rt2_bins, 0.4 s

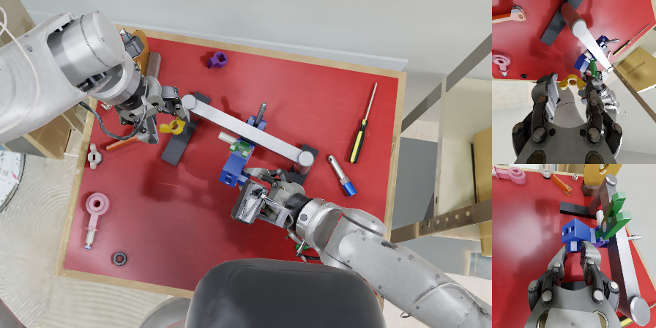R 348 47 73, 40 77 -49, 92 -31 26, 25. L 409 184 201, -13 -41 -90, 47 -83 31, 48. Camera 179 26 1255, 16 2 -99, 13 -99 0

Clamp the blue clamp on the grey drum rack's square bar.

0 128 128 138 128 128 128 255 128 128 128 128 128 128 247
